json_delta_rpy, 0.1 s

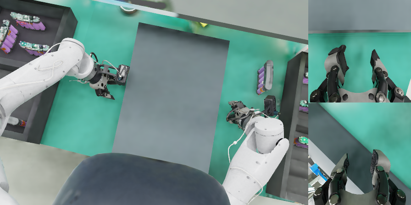R 449 -247 87, 48 29 -83, -71 -42 -56, 47. L 414 210 84, -10 -48 -87, -99 -5 14, 49. Camera 193 -3 1068, 21 5 -98, 23 -97 0

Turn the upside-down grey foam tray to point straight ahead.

{"right": {"position": {"x": -0.1, "y": 3.6, "z": -0.1}, "grip": 0.40}, "left": {"position": {"x": 0.4, "y": -2.9, "z": -0.2}}}
